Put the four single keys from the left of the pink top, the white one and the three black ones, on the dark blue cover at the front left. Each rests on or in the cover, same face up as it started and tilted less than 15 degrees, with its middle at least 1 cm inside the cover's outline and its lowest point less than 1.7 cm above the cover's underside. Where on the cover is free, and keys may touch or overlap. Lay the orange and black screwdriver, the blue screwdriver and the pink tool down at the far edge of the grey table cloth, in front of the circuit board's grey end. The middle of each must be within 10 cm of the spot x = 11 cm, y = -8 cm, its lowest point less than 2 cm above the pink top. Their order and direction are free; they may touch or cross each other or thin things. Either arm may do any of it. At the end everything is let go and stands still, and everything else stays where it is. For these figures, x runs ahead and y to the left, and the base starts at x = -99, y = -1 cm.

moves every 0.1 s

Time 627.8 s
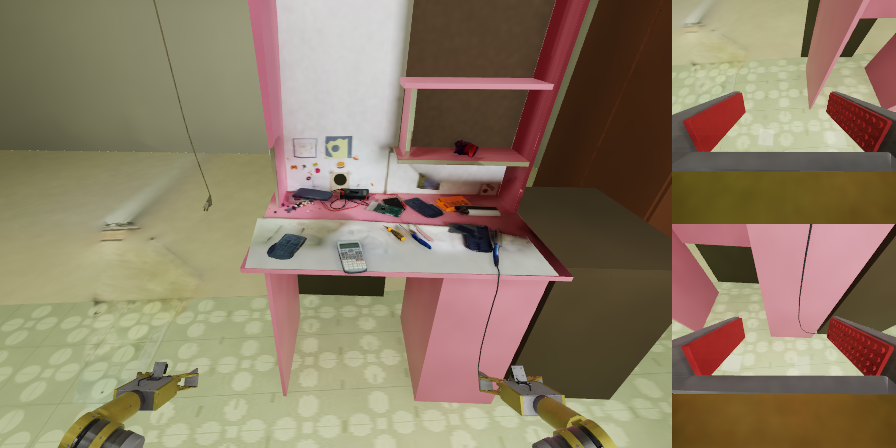C532 R607700381504566575600496499085e609646239 L392701383498566575600503500084e388646241 E500532

R493494495497498499460 L507494498497502501460
R487491487494497498460 L512489496494503502460
R479484483492495498462e525496510 L519482496493505502460
R474481479490494498482e533494518 L524477496491507502469
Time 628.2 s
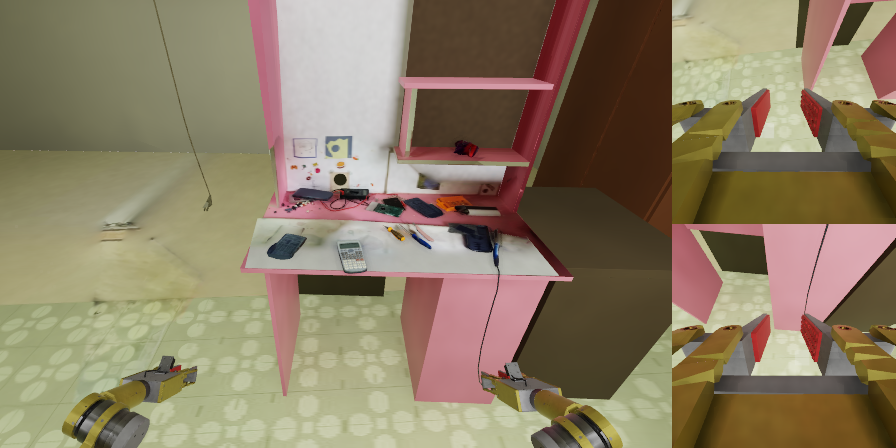C532 R600694376501573568600494504033e613645242 L399696381501574568600505493030e387645247 E500532

R472477478490492497500 L527474496490507503489
R469474477489492497500 L529471496491507503500
R467472476489493497500e510492537 L531470495491508503500
R466472475489493497500e511489542 L532469495490508503500
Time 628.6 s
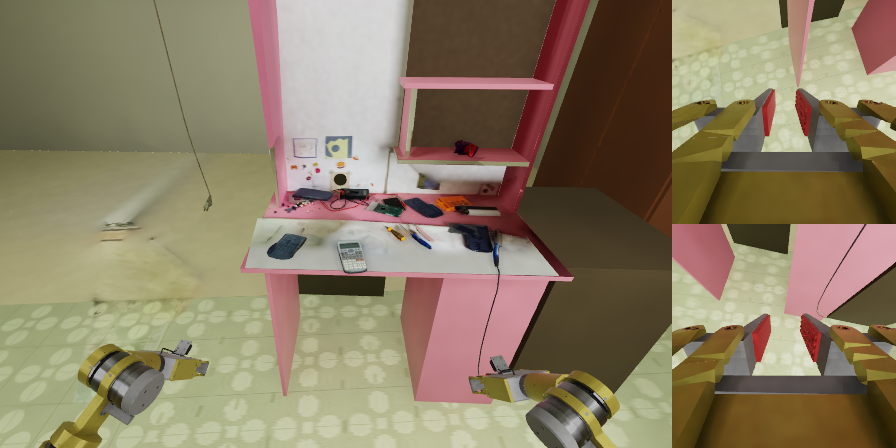C532 R585682365498583555598492516034e617642256 L412685378504584554598508480023e389642263 E500532

R467472475489492497500 L533469496490507503500
R466472475489493497500 L533469496490507503500
R466472475489493497500e490483547 L532469495490508503500
R465471476489492498500e489479549 L532469495490508503500
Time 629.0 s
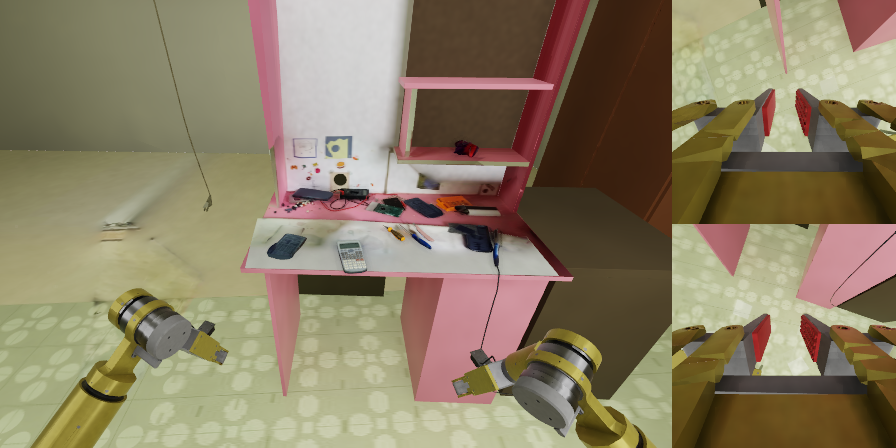C532 R570670354496592539596493528034e611637275 L426672375506592539594508467023e397634283 E500532

R469470477490492496500 L532469496490507503500
R467471476489493497500 L532469496490507503500
R466472476489493497500 L532469495490507503500e514463540
R466472476489493498500 L531470495490507503500e510460538
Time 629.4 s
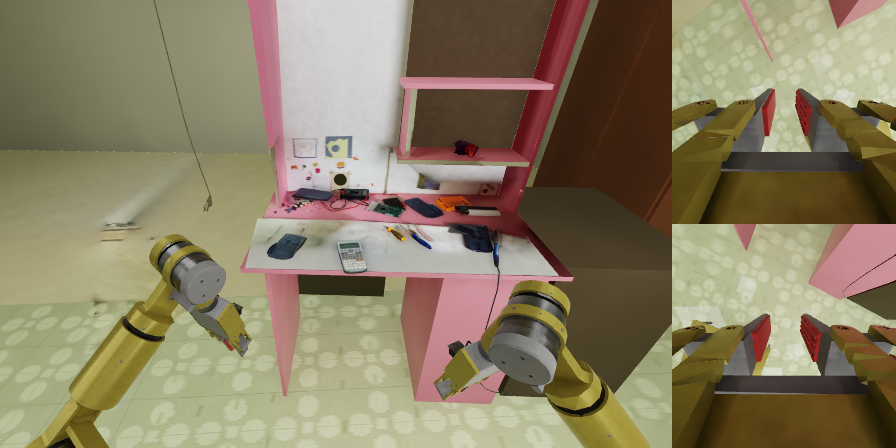C532 R556657344496597523592494540034e597628290 L442660371506597522589505455023e407619299 E500532

R469474477489493498500e471473529 L526473496490507504500
R471477479489493497500e477471527 L526474496490507504500
R477479481490493496500 L524476495491507503500
R478480482491494497500 L522478496492506502500e507458523
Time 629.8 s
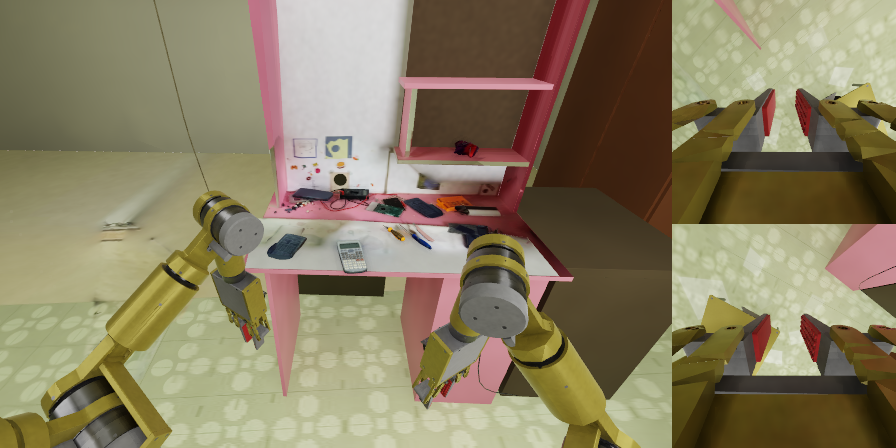C532 R543647335499600507587498550034e584617300 L454650368502600506583502444023e415603310 E500532

R482484485493496498500e487479514 L517483497493504502500e500461520
R485487487494497499500e496480515 L511485499495503503500
R495495493496498499500 L506491500498502501500
R502501499 L501497500e498494503
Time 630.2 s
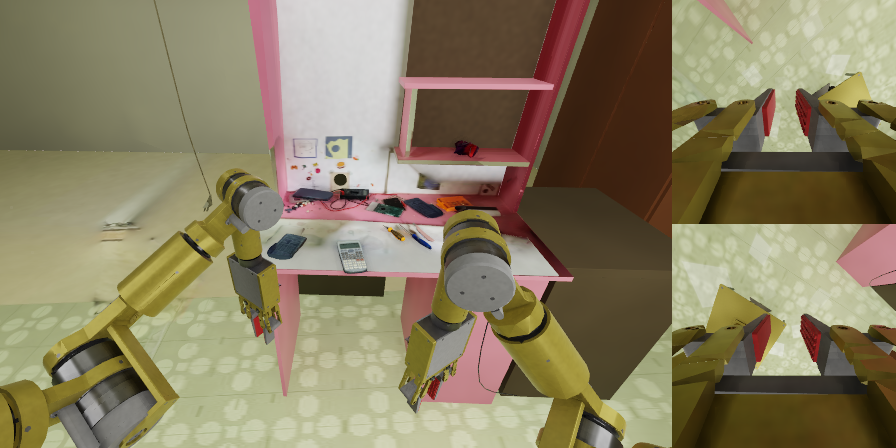C532 R537642331499600501585501553034e580610305 L459645367500600500580500440023e417592315 E500532

R504502499
R503502498 L497501501
R503503498 L498501501
R503503499 L498500500
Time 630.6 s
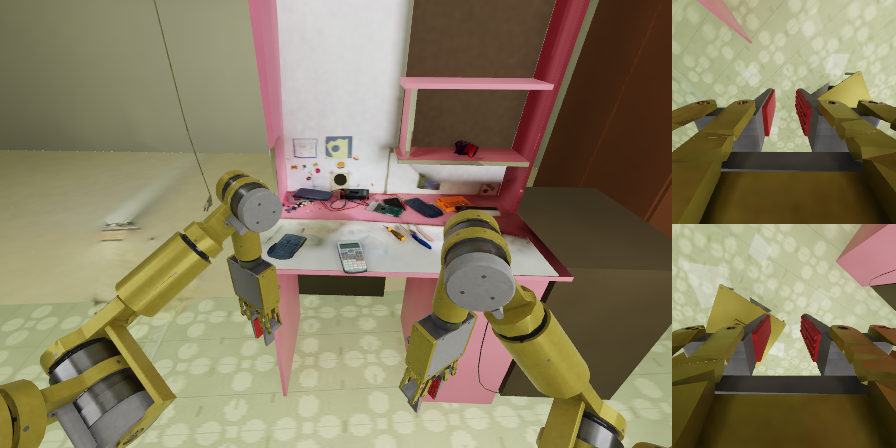C532 R537642331499600501585501553034e580610305 L459645367500600500580499440023e416592316 E500532

R502501499
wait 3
B505500499
B510499499
B515499499
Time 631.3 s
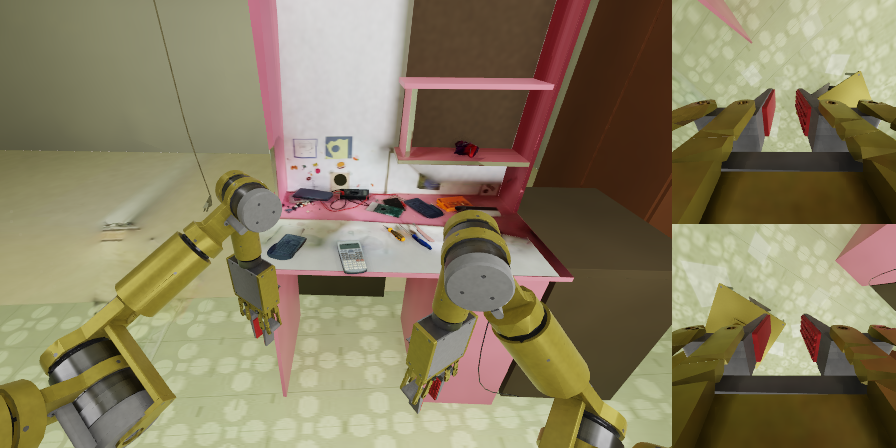C532 R538642331499600500585500553034e580610305 L458645367500600500580500440023e416592316 E500532

B518499500
B519499500
B519499499
B519499499
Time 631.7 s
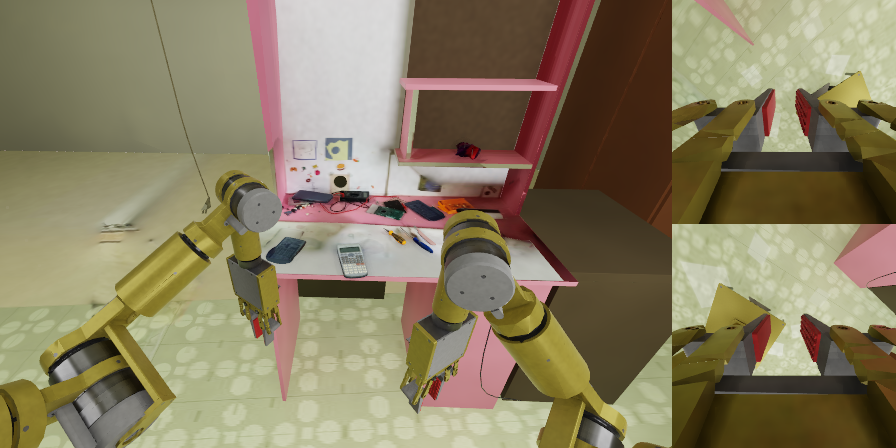C532 R536645331499600500585500553034e579613304 L457648367500600500580500440023e415595315 E500532

B519499499
B519499499
B518499499
B518498499
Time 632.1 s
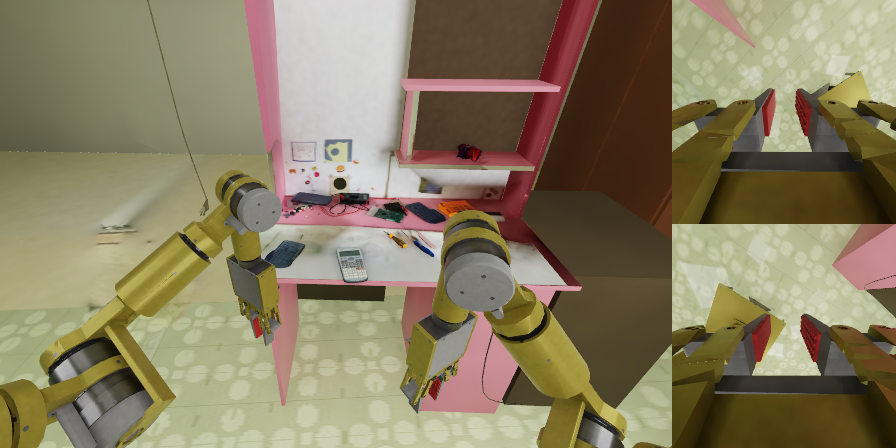C531 R540642330499600500585500553034e582610304 L461645366500600500580500440023e418592315 E500532

B518498499
B519498499
B519498499
B519499499
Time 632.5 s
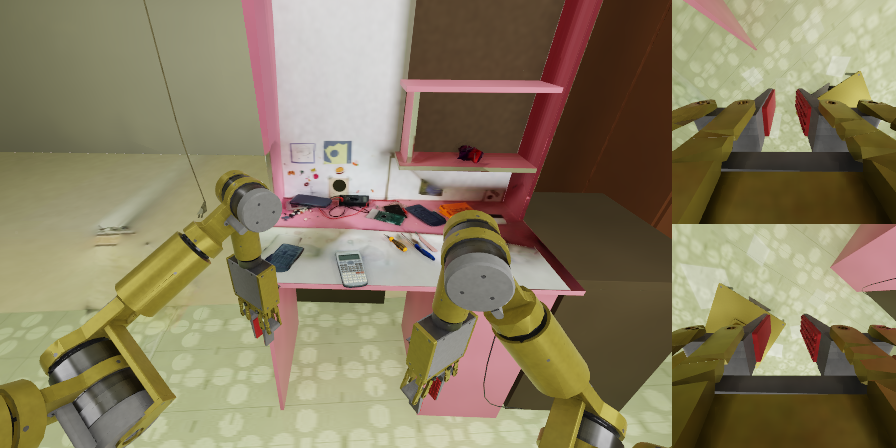C531 R539645332499600500585500553034e582613306 L460648368500600500580500440023e418595317 E500532

B519499499
B519499499
B519498499
B519498499
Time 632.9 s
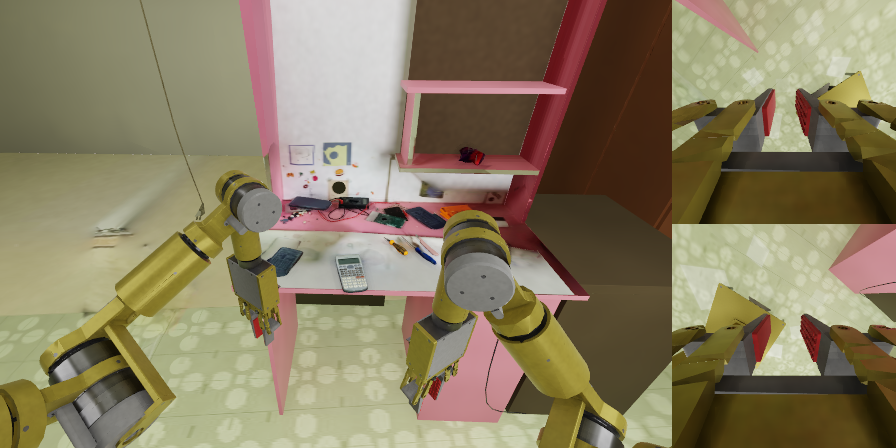C532 R541642332499600500585500553034e584610306 L462645367500600500580500440023e420592316 E500532

B519498499
B519498499
B519499499
B519499499
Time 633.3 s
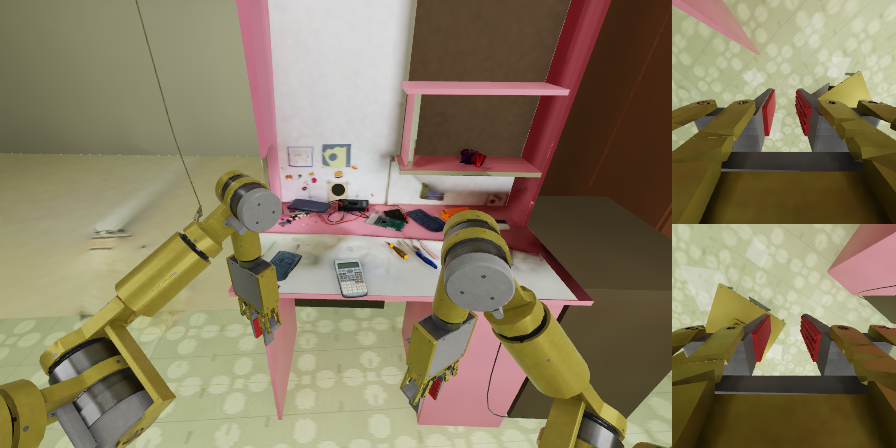C533 R541647325499600500585500553034e584615299 L462650362500600500580500440023e420597311 E500532

B519499499
B519498499
B518498499
B518498499
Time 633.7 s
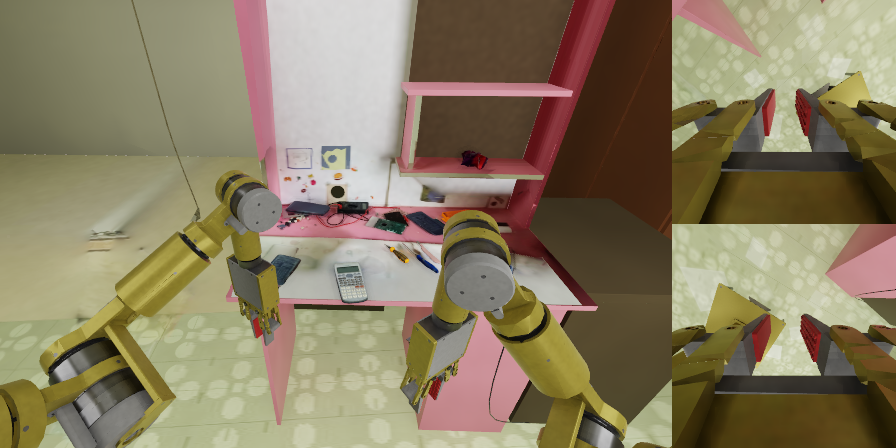C532 R544644329499600500585500552034e586612303 L465647366500600500580500439023e422594315 E500532

B518498499
B519499499
B519499499
B519499499
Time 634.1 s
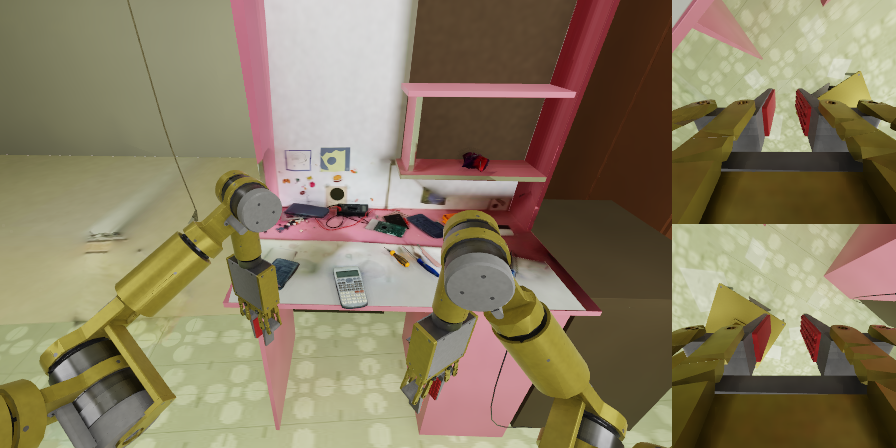C530 R539639334499600500585500553034e581608308 L459643370500600500580500440023e417589318 E500532

B519498499
B519498499
B519498499
B519498499
